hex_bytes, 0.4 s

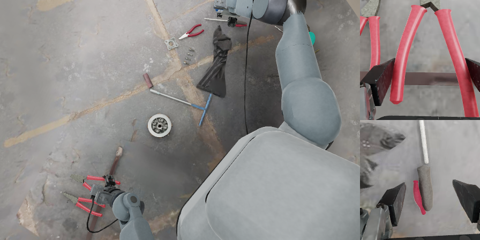R 254 1262 722, 11 95 29, 18 -31 94, 60. L -351 1271 -72, -55 81 19, 30 -2 95, 81. Camera 1332, 0 98 17, 100 0 0

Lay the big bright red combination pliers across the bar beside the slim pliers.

7FF7E48988008008006A17BC7FB8538008008009B4
